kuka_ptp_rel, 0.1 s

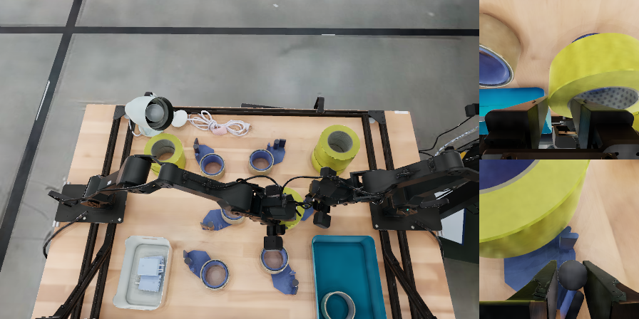R joints 3 71 20 -5 8 11, 16 -192 42, 12 56 -82, 98 -21 1, 19. L joints -7 131 102 -27 -3 -5, -69 -108 82, -1 -56 -83, 100 -3 1, 26. Camera -305 20 1040, 42 1 -91, 2 -100 0

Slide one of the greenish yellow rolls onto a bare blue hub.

R: GRIP(0.0)
L: PTP_REL {A1 0.02, A2 -0.03, A3 -0.40, A4 0.39, A5 0.01, A6 0.01}
L: GRIP(0.0)
